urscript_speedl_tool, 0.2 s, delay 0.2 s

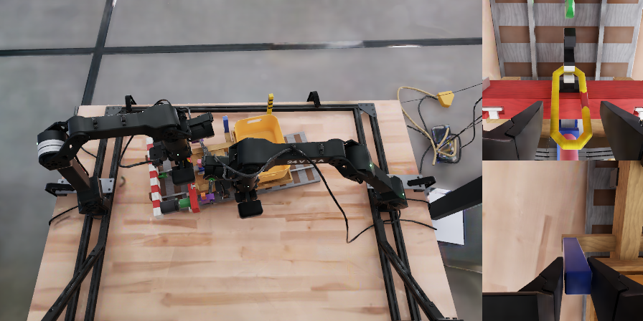R -8 882 312, -9 100 -2, -21 0 98, 16. L -181 882 404, 0 100 0, -22 0 98, 42. Camera 1017, -1 90 43, 100 1 0

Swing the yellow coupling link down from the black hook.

speedl(in_tool([0.001, 0.003, 0.000, 0.00, 0.00, 0.00]), a=5) # right
rq_move(255) # right
speedl(in_tool([0.000, 0.000, 0.000, 0.00, 0.00, 0.00]), a=5) # left
rq_move(176) # left
